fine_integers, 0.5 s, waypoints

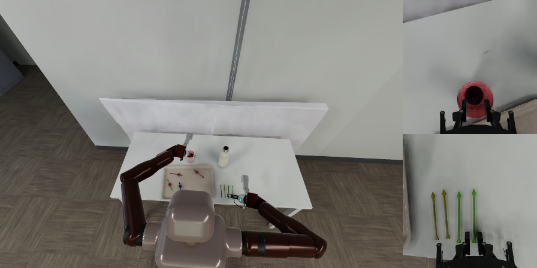R 333 -240 18, 40 25 -88, -1 -96 -27, 13. L 600 99 99, 48 -13 -87, -26 -97 0, 31. Camera -118 -35 1232, 63 4 -77, 7 -100 1
33302,-23959,1756,-28101,994,-5833,1280,60036,9896,9911,29480,-3832,7851,3082

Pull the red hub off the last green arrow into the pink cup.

34001,-22930,4675,-27843,-483,-5640,1213,57375,11460,12274,29540,-3692,7878,2994
